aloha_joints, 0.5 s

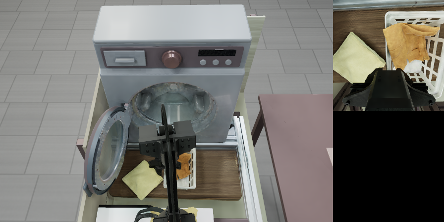R joints 10 14 52 4 23 7, 205 38 65, 0 0 -100, -1 -100 0, 24. Camera -199 -7 927, 60 5 -80, 5 -100 -2
[0.178, 0.242, 0.913, 0.063, 0.409, 0.130, 0.43]

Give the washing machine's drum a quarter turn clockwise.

[0.172, 0.096, 0.896, 0.117, 0.357, -0.047, 0.36]
